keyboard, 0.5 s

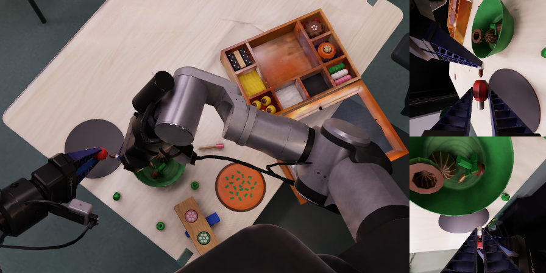R -174 1027 242, -43 89 -11, -17 -21 -96, 10. L -224 1026 243, 67 46 59, -19 87 -46, 26. Camera 1105, 0 96 27, 100 0 0

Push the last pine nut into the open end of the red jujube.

R> a10 r1 w2 x10 L> x26
